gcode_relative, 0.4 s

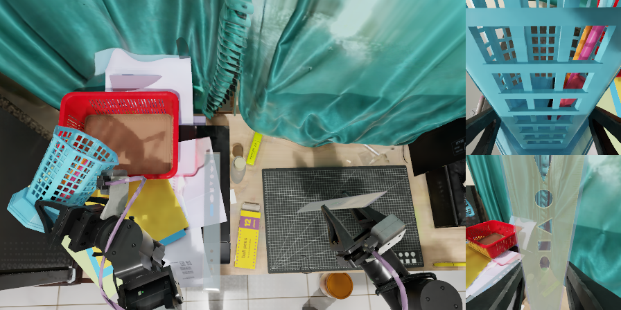R 379 8 213, 85 53 -2, 53 -85 1, 39. L 389 476 191, 50 85 -18, 19 -31 -93, 86. Camera 318 216 768, 26 -5 -96, -2 -100 5

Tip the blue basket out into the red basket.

T1 G91 G1 X0.0 Y0.0 Z0.0 A0.0 B0.0 C0.0 S27.9
T2 G91 G1 X17.9 Y-0.8 Z9.3 A7.4 B17.1 C2.1 S76.0
